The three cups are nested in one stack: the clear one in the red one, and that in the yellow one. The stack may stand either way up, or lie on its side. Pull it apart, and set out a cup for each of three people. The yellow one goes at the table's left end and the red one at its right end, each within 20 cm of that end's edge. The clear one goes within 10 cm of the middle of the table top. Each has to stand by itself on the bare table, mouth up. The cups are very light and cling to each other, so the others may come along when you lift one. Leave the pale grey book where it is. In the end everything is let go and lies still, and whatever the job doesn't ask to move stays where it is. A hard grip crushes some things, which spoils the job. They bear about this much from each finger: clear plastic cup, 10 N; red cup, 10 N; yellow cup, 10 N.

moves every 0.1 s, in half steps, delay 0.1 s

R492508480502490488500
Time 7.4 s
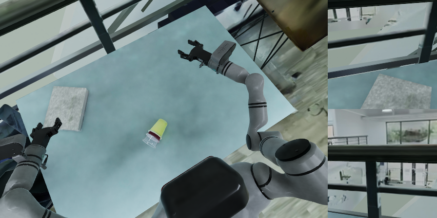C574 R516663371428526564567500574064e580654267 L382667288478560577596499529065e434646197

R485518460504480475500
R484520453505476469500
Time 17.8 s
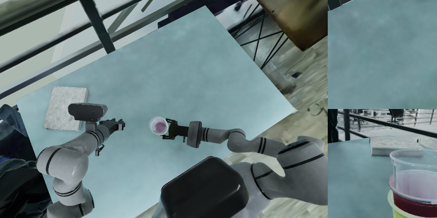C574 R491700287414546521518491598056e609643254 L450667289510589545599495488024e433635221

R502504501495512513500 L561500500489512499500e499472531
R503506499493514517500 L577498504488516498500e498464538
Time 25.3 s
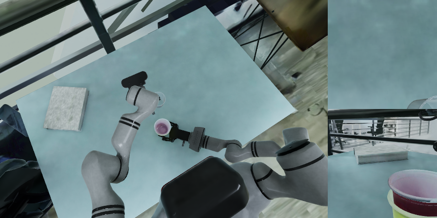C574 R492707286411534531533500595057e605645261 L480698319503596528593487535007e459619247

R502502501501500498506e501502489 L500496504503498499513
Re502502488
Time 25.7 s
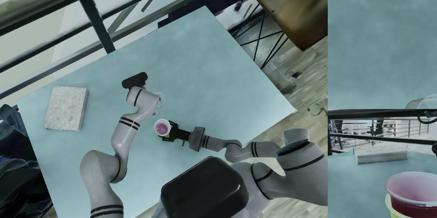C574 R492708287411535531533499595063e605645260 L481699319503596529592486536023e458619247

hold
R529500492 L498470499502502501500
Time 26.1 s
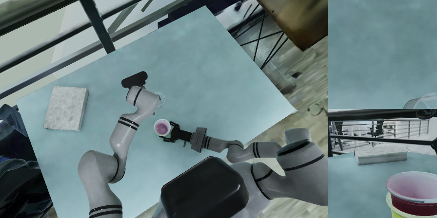C574 R495707285411534530533501595063e607643261 L481694319503595530593486534023e457618247

R562492498497500489460 L487440486511508501540
R559486508491502482460e552450478 L487436477518512500540
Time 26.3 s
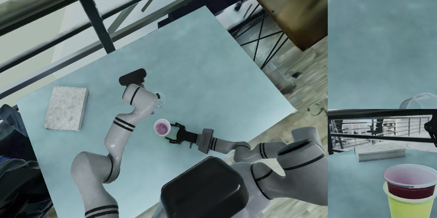C574 R502707284412536530533501595057e612639260 L481687319504594533594485532030e453617246

R540492510493502487473e535468480 L481466481511506501528
R530492516490502481492 L475478471514510503509
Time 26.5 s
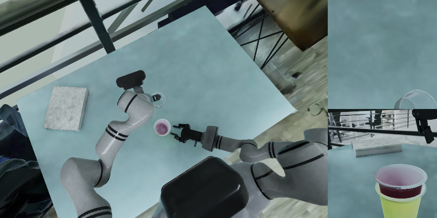C574 R506705285414542530534502594028e616635258 L480681316506592538595483527059e446619243

R526480532485502472500 L477474454526520502500e419532435
R528472537479504471500 L464486440529520501500e410542410
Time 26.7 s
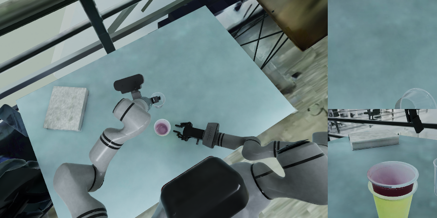C574 R509704289418550529534502594024e618633254 L479678313508589544596482519063e441621238

R528478528476504469500 L457496435526518502500
R514486516488502480500 L472502458515508501500
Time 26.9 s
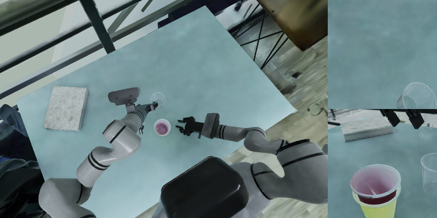C574 R512701293425561525536507593024e617635246 L476676307511584553598481509064e432625230

R511484522492500480500 L477510458515508501500
R521478533484502474500 L482510443524518501500
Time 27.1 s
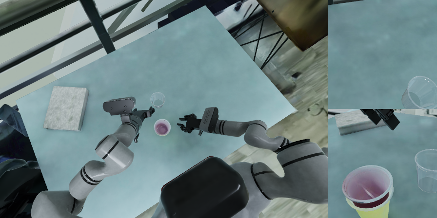C574 R514699295429567523538509592024e614638246 L474677303513581558598481504064e427629221

R511478531493500483500 L478516452515510501500
R513482527492498480500 L481520454516508499500
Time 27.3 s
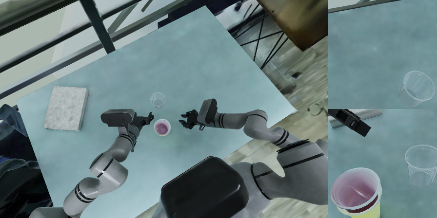C574 R515697298435573520540510591024e612640253 L472678297516576563598482496064e424632210

R523478534484502471500 L490522445525518500500
R513478532492498480500 L487526452513510500500
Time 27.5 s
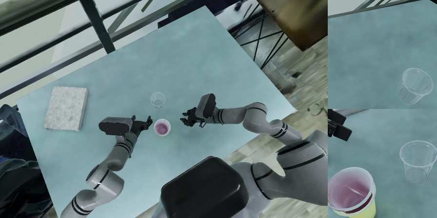C574 R517695301442580516542513590024e611639262 L472679293520571568598483489064e422634200

R508478524494498481500 L491530457515508501500e513512394
R512476524486504475500 L507532452527518500500e521504373
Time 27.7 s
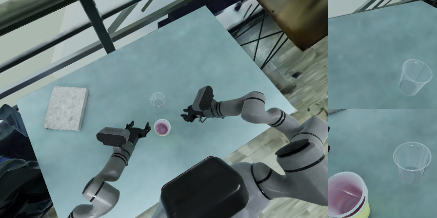C574 R518693303447584513542513590024e608638273 L470682289523567571597484484064e422635187

R503476524493500483500 L498534456513508498500
R484476505496498487500 L502536465514508498500
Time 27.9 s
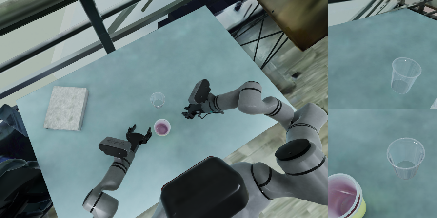C574 R519691305454588509544514589024e603635282 L471685284527561574596486476064e424636176

R469470490491502482500 L523540465527518500500
R470474493495498488500e433492551 L511538465514510498500
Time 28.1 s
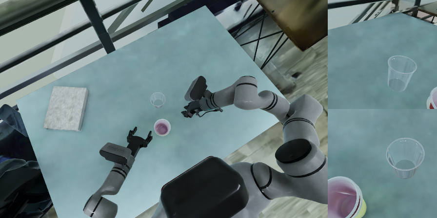C574 R517688305459591507546514587024e598633288 L473689281531555577595489470064e424635171

R463478485499496493500e435500534 L515528481512508499500
R454476471496502491500 L530534486518512500500
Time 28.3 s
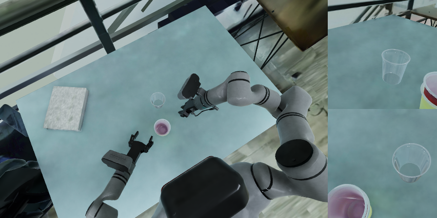C574 R513686304463593505546514588024e590632294 L474692278534551579594490466064e425634167

R444470469497498494500 L532540483518512500500
R463482481 L525520491513508500500
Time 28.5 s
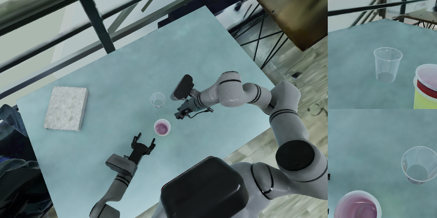C574 R508683301466594504547514587024e583631298 L477697276537546580592493461064e426635167

R473486483499500497500 L524516497510506498500
R474486484498502495500 L526520498510508498500
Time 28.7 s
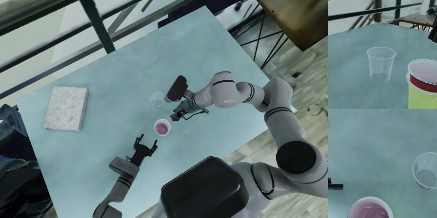C574 R505681299467594503547514587024e577630300 L479699275539543581591495459064e427636167

R472486485 L526520498509508500500
R478490486499500497500 L522510500509506500500
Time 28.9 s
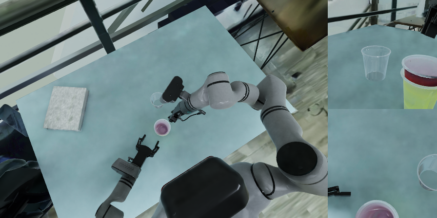C574 R502680297468595502547514587024e572629301 L481702275541540582590496456064e428638168

R483492489 L521508499507504499500
R486492493499500497500 L516508499504504500500
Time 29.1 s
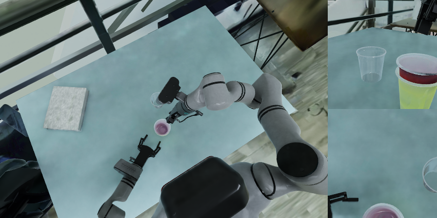C574 R500679296469595502548514587024e569628302 L483703275543538582589498455064e429639169

R489494494 L514508498504504500500
R489496494 L513508500504504500500
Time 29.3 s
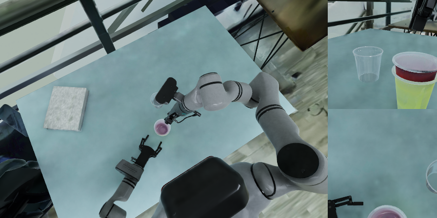C574 R498678295469595502548514587024e566628302 L484704274544537582589499454064e430640170

R490496493499500497500 L513506500505504498500
R491494495 L513504500505504498500
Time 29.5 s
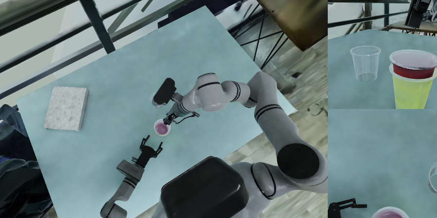C574 R497678294470595501548514587024e565627303 L485705274545536582588499453064e431641171

R495496497 L512504499
L509500500
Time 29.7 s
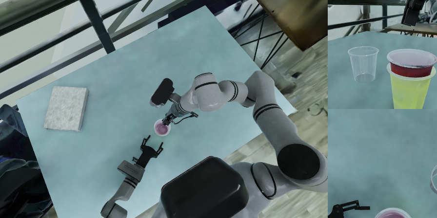C574 R496677293471596501547514587024e563627303 L486706274545535582588500452064e431641172

Re503492506 L504498500e495498506
Re503492506 Le495498506
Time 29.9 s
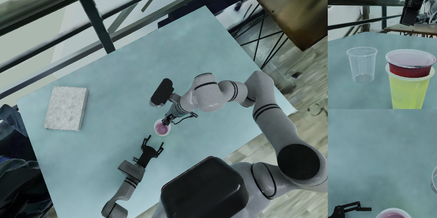C574 R496677293471596501547514587024e563626303 L486706274546534582587500451064e431642172

R500498504
hold
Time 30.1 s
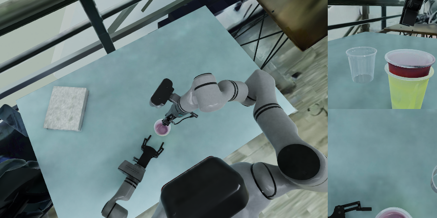C574 R496677293471596501548514587024e563626303 L486706274546534582587500451064e431641172

hold
hold
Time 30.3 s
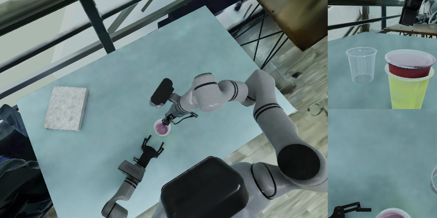C574 R496677293471596501548514587024e563626303 L486706274546534582587500451064e431641172

R500528500 L511506517
R499550502 L519510533
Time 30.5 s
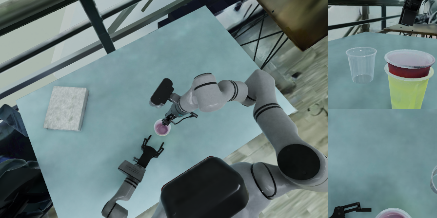C574 R496678294471596501548513587024e563626303 L487706275546534582587500451064e431642173

R503540499 L515506528
R501532498 L514504525
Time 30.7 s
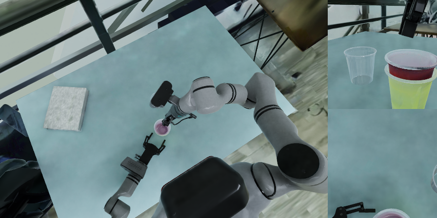C574 R496683294471596501548513587024e565629302 L489707278546534582587500451064e432643175

R498534499 L513506527
R501526498 L512502520
